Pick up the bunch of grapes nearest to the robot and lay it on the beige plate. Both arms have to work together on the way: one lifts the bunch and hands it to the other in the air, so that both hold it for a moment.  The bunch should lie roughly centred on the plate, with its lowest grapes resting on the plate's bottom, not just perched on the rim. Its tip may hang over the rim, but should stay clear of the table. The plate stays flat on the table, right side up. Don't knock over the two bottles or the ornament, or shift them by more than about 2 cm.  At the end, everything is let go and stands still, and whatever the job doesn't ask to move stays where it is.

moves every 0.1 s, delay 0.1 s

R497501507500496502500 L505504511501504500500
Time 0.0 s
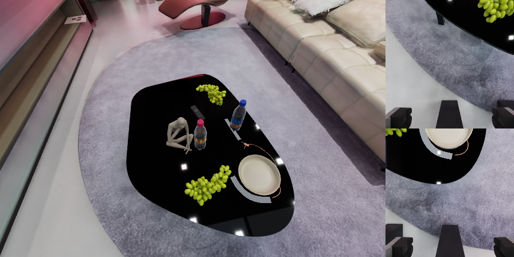C556 R592615230501600498598499520078e613529118 L470613209500600502598500518078e491530094

R493501515501492504500 L510509522502509501500
R490503523501488506500 L516514534502514501500
R486505529500486508500 L520520541501516501500
R484508532499485509500 L521523546500517502500
R485508527498488508500 L515520538499514501500
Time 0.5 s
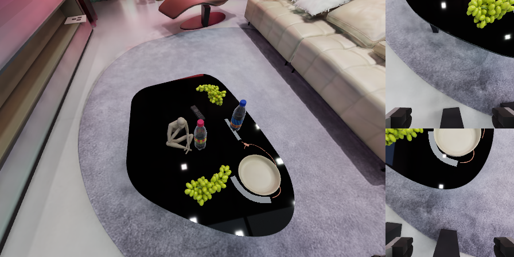C556 R591614235498600501595502531078e613528121 L474615216499600507600501506078e489528099

R485509528498488507500 L514520539499514501500
R484508529499487508500 L514519540500515501500
R483508531500485509500 L517519544501517502500
R486507525499489508500 L514516535500513501500
R486507526499489507500 L515518537500514502500
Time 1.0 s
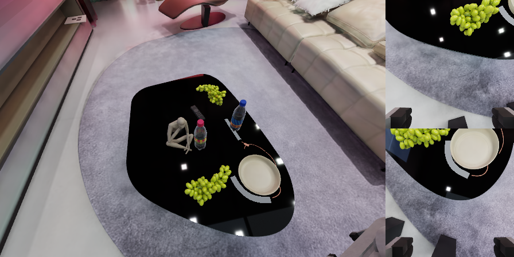C556 R587615244490599501588509546078e614525132 L480621230499599510599502489078e486523115

R485507528499487508500 L515519539501515502500
R483507531500485509500 L517521544501517502500
R486508527500489507500 L513518536500514502500
R486509528500489507500 L514520537500514502500
R485509529500487507500 L515521540501515503500
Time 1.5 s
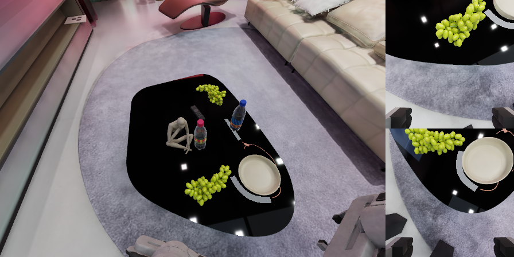C556 R583616252482598500579514559078e613523142 L487626242500599513596504472078e485523129

R484508531500485509500 L517522544502517503500
R487507527500489507500 L513519536501514503500
R487508528500489507500 L514521537501514502500
R485508529500488507500 L514522539502516503500
R483508531500485508500 L516523543502517503500
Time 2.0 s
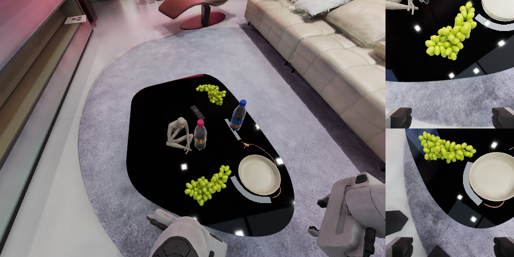C556 R579617261474597498566519572078e611523152 L493631256500599517589507455078e486525145

R486508525499488507500 L513520536501514502500
R486509526499488507500 L514522537501514502500
R486508526498487507500 L515524540502515502500
R484507529499485508500 L517526543503517503500
R487506524498488507500 L514523535502514503500
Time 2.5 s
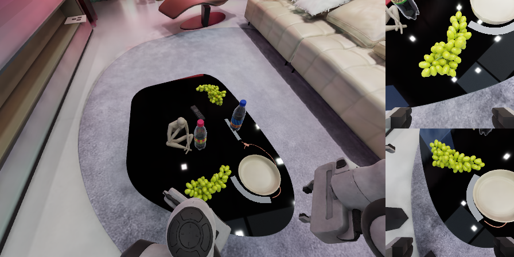C556 R575618268468595496554522581078e608523161 L498637267502598519580510442078e486528156

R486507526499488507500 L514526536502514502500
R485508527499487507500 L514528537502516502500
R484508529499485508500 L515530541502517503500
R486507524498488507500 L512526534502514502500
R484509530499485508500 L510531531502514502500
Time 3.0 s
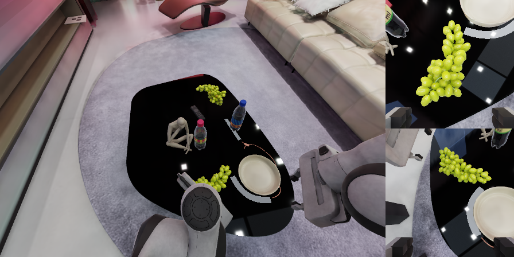C556 R571619277462592492539524589078e604526171 L504644278503597522569514429078e487534169

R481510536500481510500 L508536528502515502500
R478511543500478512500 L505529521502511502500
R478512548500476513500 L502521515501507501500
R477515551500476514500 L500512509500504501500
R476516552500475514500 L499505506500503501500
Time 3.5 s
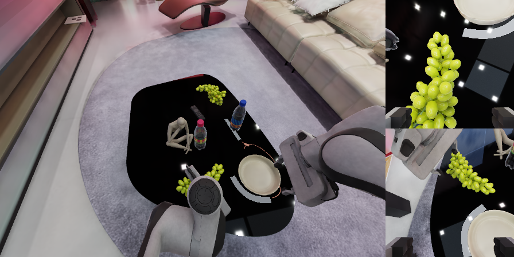C556 R565621288455588483513525596078e599531185 L506653285505597523559516421078e488540178

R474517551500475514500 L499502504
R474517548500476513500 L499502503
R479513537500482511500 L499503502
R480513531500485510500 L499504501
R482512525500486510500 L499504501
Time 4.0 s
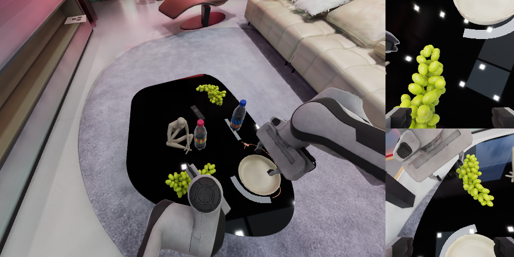C556 R557626302451583471483523596078e595544204 L506653286504597524558517420078e487541179

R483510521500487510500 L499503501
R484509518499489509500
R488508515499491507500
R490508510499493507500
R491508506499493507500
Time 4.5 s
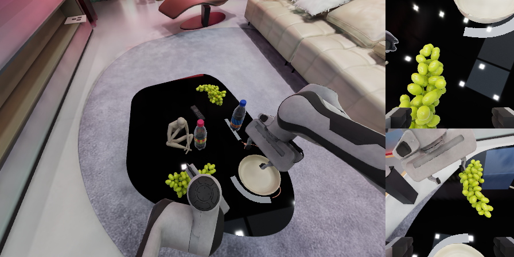C556 R552629308450580466468520593078e594553212 L506654287504597524557517420078e487542180

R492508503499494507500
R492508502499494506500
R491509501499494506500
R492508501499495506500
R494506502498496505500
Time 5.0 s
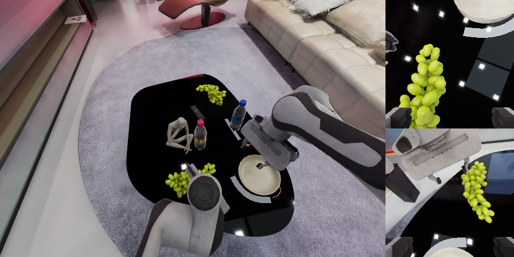C556 R550631308450578463461518590078e593557214 L506654287504597523557517420078e487542180

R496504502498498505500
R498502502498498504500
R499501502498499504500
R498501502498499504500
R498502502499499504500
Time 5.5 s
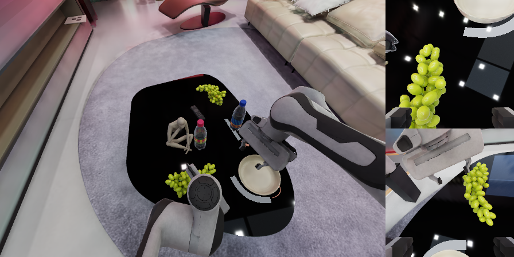C556 R549632308449577461459518589078e593558215 L506654287504597523557517420078e487542180

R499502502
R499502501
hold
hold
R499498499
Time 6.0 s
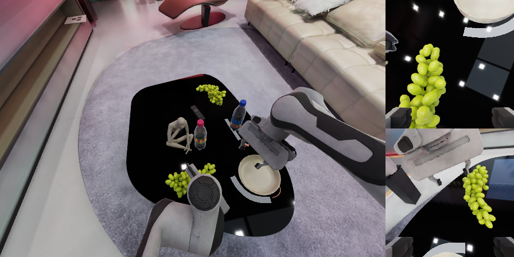C556 R549633309448575460458518589078e594560217 L506654287504597523557517420078e487542180

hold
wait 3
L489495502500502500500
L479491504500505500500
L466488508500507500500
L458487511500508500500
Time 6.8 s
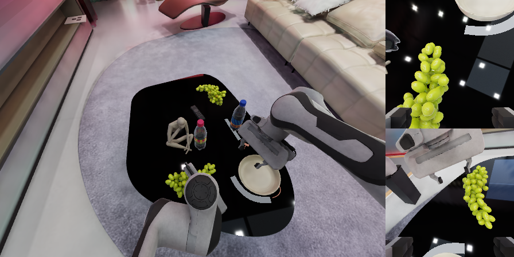C556 R549633309448575460457517589078e594560217 L503653287504597523555517418078e485541179

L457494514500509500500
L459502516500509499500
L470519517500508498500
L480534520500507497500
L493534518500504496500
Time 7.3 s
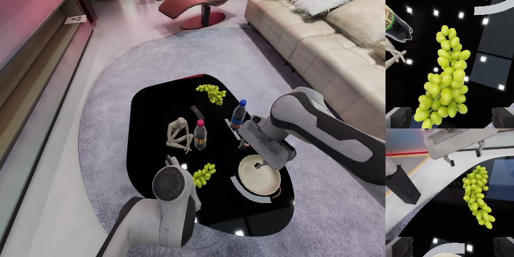C556 R549633309448575460457517589078e594560217 L485650291503597523545519413078e479542179

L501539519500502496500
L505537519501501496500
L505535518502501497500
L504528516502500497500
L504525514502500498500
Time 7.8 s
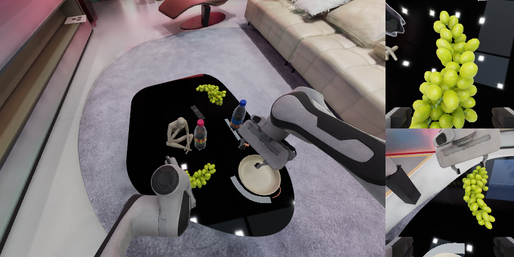C556 R549633309448575460457517589078e594560217 L483662294505598521543517411078e476549186

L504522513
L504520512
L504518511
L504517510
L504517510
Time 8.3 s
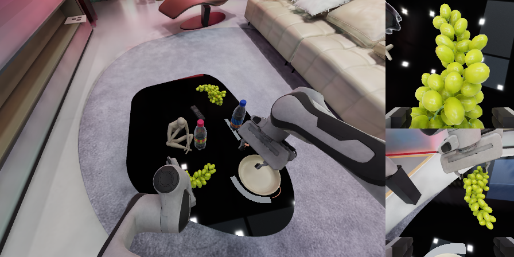C556 R549633309448575460457518589078e594559216 L483666296506598521543517411078e476552189

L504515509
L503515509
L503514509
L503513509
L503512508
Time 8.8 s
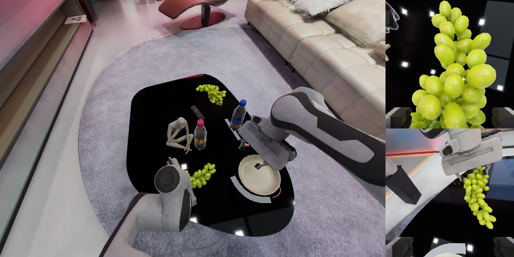C556 R549633309448575460457518589078e594559216 L484669297506598521543516411078e475554191

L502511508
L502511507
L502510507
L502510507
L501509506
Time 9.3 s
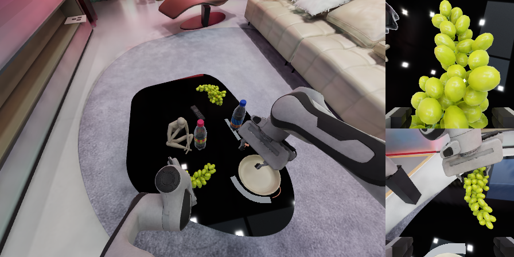C556 R549633309448575460457518589078e594559216 L484670297507597522543517411078e476555191

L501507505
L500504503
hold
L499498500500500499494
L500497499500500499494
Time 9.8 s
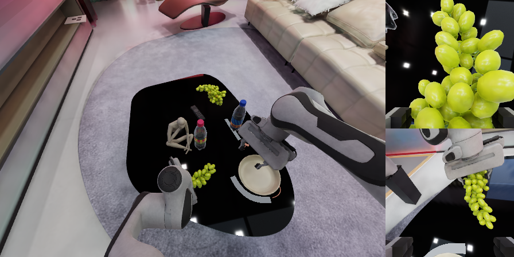C556 R549633309448575460457518589078e594559216 L484673299506597523542518411075e476557193

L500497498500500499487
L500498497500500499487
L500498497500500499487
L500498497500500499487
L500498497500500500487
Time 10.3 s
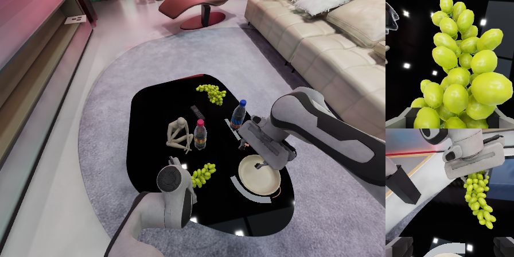C556 R549633309448575460458517589078e594559216 L484672299507597523542518411054e476557193

L500498497500500500487
L500498497500500500494
L500498497500500500494
L500498497500500500494
L500498497500500500504
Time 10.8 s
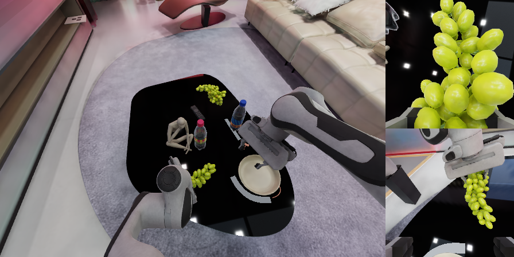C556 R549633309448575460458517589078e594559216 L484672299507597523542518411053e476557193

L501498497
L501498498
hold
hold
hold
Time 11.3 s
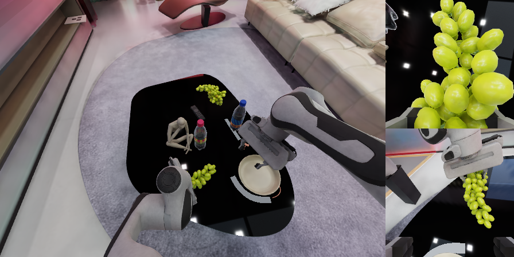C556 R549633309448575460458517589078e594559216 L484672298507597523542518411053e476556193

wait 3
L504490502
L508480502
L520465502500498500500
L531454501500496501500
L539455498499494501500
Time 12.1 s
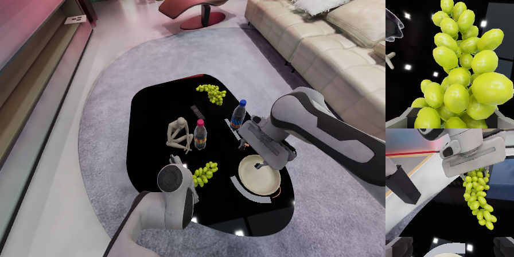C556 R549633309448575460458517589078e594559216 L487666300507597525542519412052e477554191

L544461496499494502500
L541472494499494503500
L539482494499494504500
L537488495500493504500
L534491496500494504500
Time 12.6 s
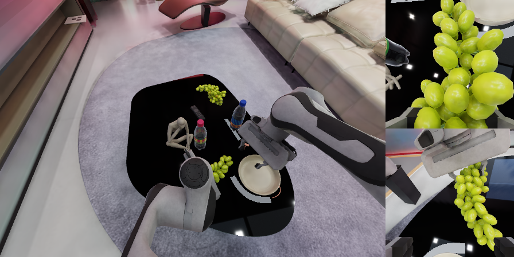C556 R549633309448575460458517589078e594559216 L505653299507596526548520414052e485547186

L534492497500494505500
L531492497500494505500
L528493498500495505500
L523493500500495504500
L515494502500496504500
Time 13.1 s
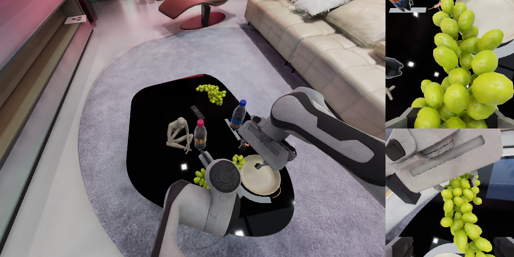C556 R549633309448575460458517589078e594559216 L519650297504596527552521417052e491546184

L510495503500497504500
L507496504500497504500
L507497505500497504500
L508497505501497505500
L508496506501497505500
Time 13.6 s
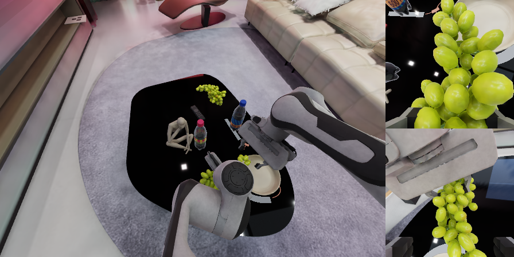C556 R549633309448575460458517589078e594559216 L524649296503596527554521419052e494546183

L509496506501497504500
L509496506500498504500
L505497506500498504500
L502497507500498504500
L500498507500498504500
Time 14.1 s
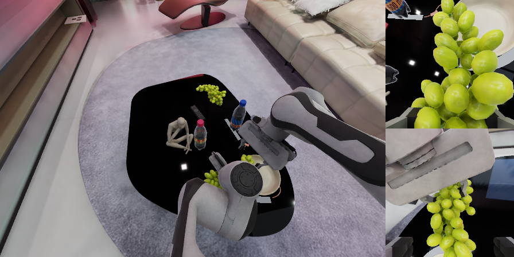C556 R549633309448575460458517589078e594559216 L528649295503596527555522419052e496546183

L498498507500498504500
L498499507500498504500
L499499507500498504500
L500499506500499503500
L502500505
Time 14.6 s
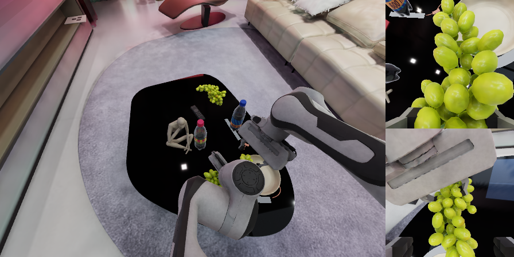C556 R549633309448575460458517589078e594559216 L527648296500596527555523420052e496546183

L501502504
L500504503
L499505502
L500504502
L500502501
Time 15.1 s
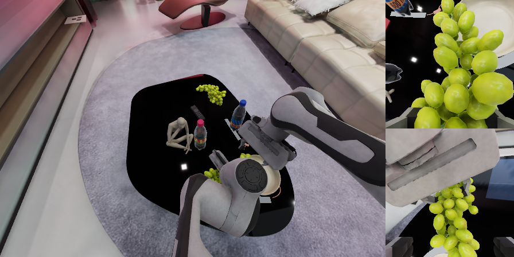C556 R549633309448575460458517589078e594559216 L527648297498596527555523420052e497546183

hold
hold
L500498500
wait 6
R495510495499501500500
R490519490
R484527486
R482529483498500500500
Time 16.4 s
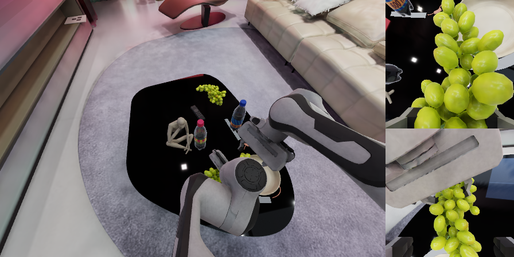C556 R548635308448576460458518589078e593559216 L528648298499596527555524420052e497547184

R483525484
R488518488
R491513491
R493511493
R494510494 L501500498
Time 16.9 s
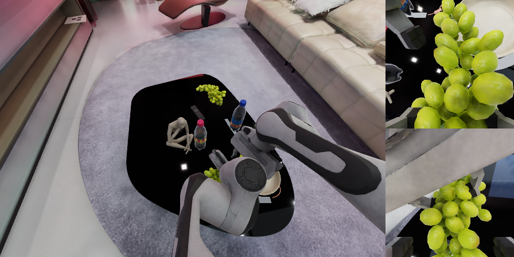C556 R542643303449576459458520589078e590559216 L527648298499596527555524420052e497547184

R494508494 L501500498
R494508494
R494508494
R495506495
R495505496
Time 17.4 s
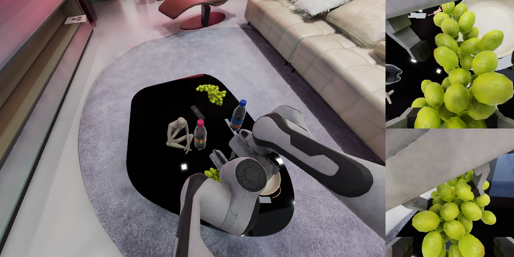C556 R540647302450576459459521589078e590559215 L528648297499596527555523420052e497547184

R496504496500501503500
R496503497500501503500
R496502497500501503500
R496501497500500503500
R497501498500500503500
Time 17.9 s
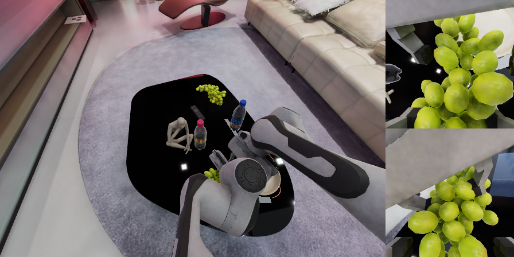C556 R540648301450576459459521589078e589559215 L528648297499596527555523420052e497547184

R497501498500500503500
R497501498500500503500
R497501498500500503500
R497500499500500503500
R498500499
hold
R500500500501500502494
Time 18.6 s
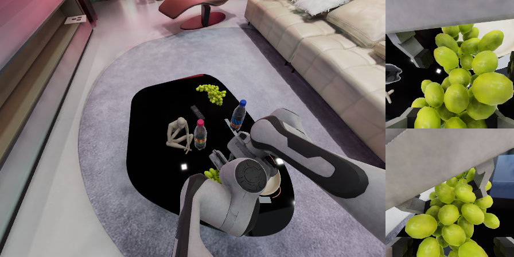C556 R539648301448575459459520589078e589559215 L528648297499596527555523420052e497547184

R501500500500500501494
R501499500500500500487
R501499500500500500487
R501499500500500500487
R502499502500501500487
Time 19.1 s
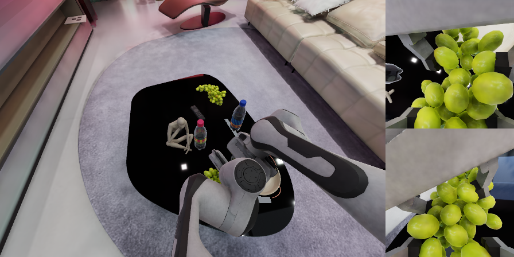C556 R539648300448574459458520589054e589559215 L527648297499596527555524420052e497547184

R502499502500501500494
R502499502500501500487
R502499502501501500494
R502499502500501500494
R501499502500501500494
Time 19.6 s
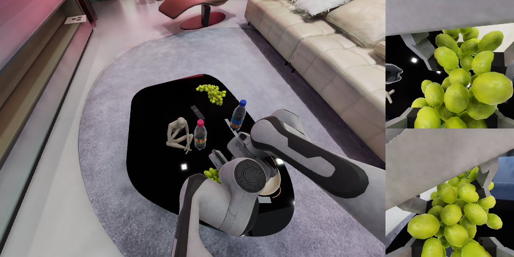C556 R539648300448574459458520589048e589559215 L527648297499596528555524420052e497547184

R501499502501500500504
R501499502
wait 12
L500501499500500500526
L500501499500500500526
L500500500500500500517
R497499496
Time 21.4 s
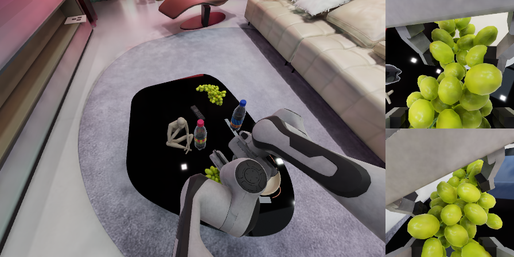C556 R540648302447575461460518590048e590559215 L528648297499596527555523420079e497547184

R495499495 L497499502
R496499495 L497499502
R497499496 L497499502
R499499496 L497499502
R500499497 L498487498
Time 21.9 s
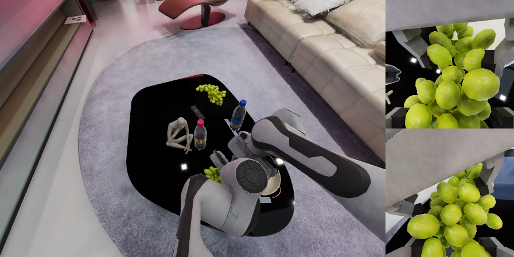C556 R539648301447575460459518589048e590559215 L528649297499596527555523420077e497546183

R501499498 L498475494
R508499505 L499461490
R515499513 L499453486
R517500515 L500458484
R529502518500500496500 L501460483
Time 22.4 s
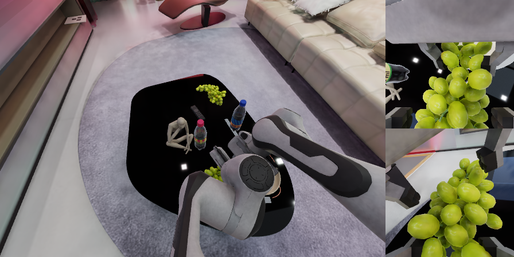C556 R540647301447575459458519589048e590559215 L527638296498596528555525420077e496543179

R539506519500500493500 L502463484
R543508518500499491500 L502467486
R547509516499499490500 L502470488
R549510513499499489500 L502474490
R546510511500499489500 L502478492
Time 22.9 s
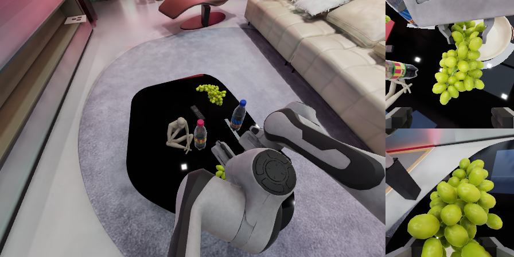C556 R553646306452578460460521589048e593560217 L527623293497596529555526421077e495537172

R547512508500499488500 L502487493499500497500
R548513506500498488500 L503494495499500497500
R546513505500498489500 L503500496498501497500
R539521504500498490500 L503503496498501497500
R532529503500498490500 L503503497498501497500
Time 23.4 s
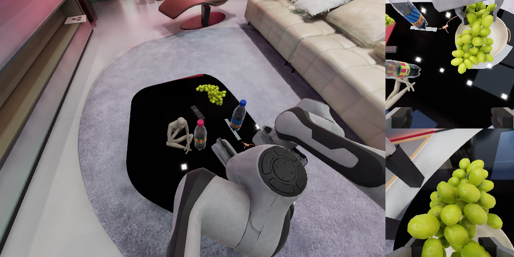C556 R570649307461583460463526589048e596561218 L527618292496596529555526421077e494535169

R521526502499499492500 L503502497498501497500
R512530503500499494500 L502502498
R507530504501499496500 L501501499
R506527506502499496500
R505526506502499496500
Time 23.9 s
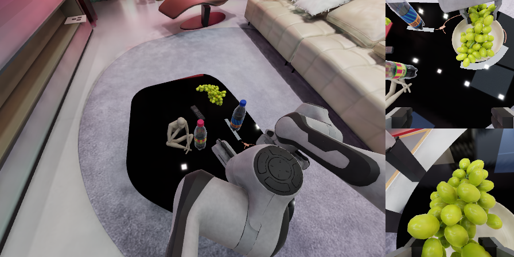C556 R575656307465584458464529588048e597563219 L528619291499596528555523420077e494535169

R504524506502499497500
R504522506502499497500
R503519506502499497500
R503518506502499497500
R503518506502499497500
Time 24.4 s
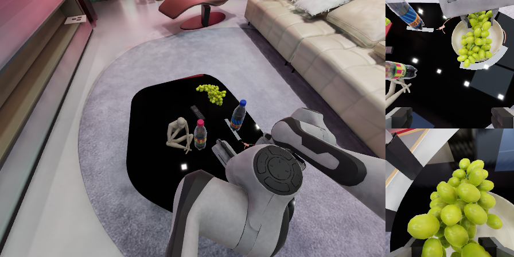C556 R576661307466584458464530588048e596566221 L528619291499596527555523420077e494535169

R503518506502499498500
R503518506502498498500
R503515506502499498500
R504512507502499498500
R503510507502499498500
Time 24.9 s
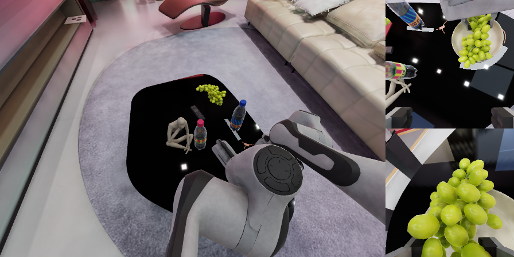C556 R576664306466584458464530588048e596567221 L528619291499596527555523420077e494535169

R503509507502499498500
R503509507502499498500
R503509507502499498500
R503508506
R503506504
